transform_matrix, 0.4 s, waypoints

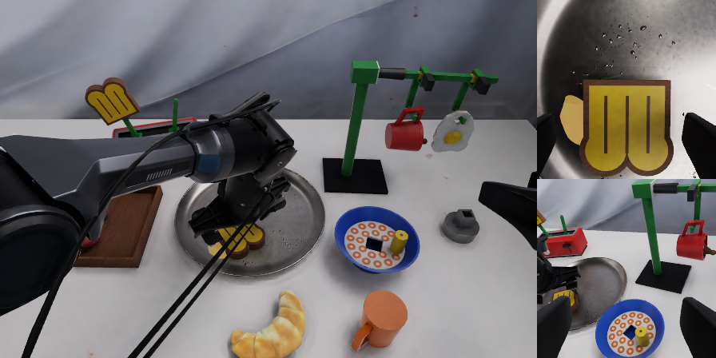R 268 -253 242, 82 47 -33, 41 -88 -24, 75. L 396 51 43, 26 21 -94, 57 -82 -3, 87. Camera 17 -5 497, 73 0 -68, -1 -100 -1
right matrix: 0.402 0.408 0.820 0.268 -0.063 -0.881 0.469 -0.253 0.914 -0.240 -0.328 0.242; gripper: 0.075
left matrix: 0.778 0.573 0.258 0.396 0.533 -0.819 0.212 0.051 0.333 -0.027 -0.943 0.043; gripper: 0.087

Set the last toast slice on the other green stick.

right matrix: 0.403 0.407 0.820 0.268 -0.065 -0.881 0.469 -0.253 0.913 -0.242 -0.328 0.242; gripper: 0.076
left matrix: 0.771 0.574 0.277 0.406 0.540 -0.819 0.195 0.054 0.339 -0.001 -0.941 0.017; gripper: 0.086
